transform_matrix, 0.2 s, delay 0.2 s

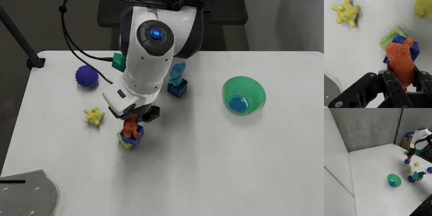R 654 -156 164, 4 -23 -97, 9 97 -23, 28. Camera 956 -73 836, -46 1 -89, 2 100 0
matrix: -0.995 0.087 0.043 0.654 0.075 0.969 -0.234 -0.156 -0.062 -0.230 -0.971 0.164; gripper: 0.028

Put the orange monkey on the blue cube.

matrix: -0.994 0.090 0.058 0.655 0.073 0.966 -0.249 -0.157 -0.078 -0.243 -0.967 0.163; gripper: 0.000
